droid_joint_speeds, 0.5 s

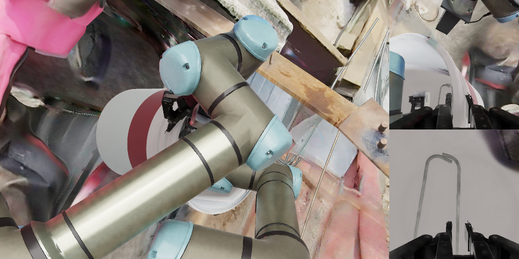R joints 108 -48 98 -147 -44 0, 523 301 107, -15 71 -68, -31 62 72, 20. L joints 67 -80 83 -67 -83 -45, 466 193 380, -37 30 -88, -26 87 41, 21. Camera 189 -23 1242, 32 19 -93, 52 -85 0

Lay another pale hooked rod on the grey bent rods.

[0.03, 0.05, -0.03, -0.04, 0.00, 0.04, 0.77, 0.00, 0.00, 0.00, 0.00, 0.00, 0.00, 1.00]
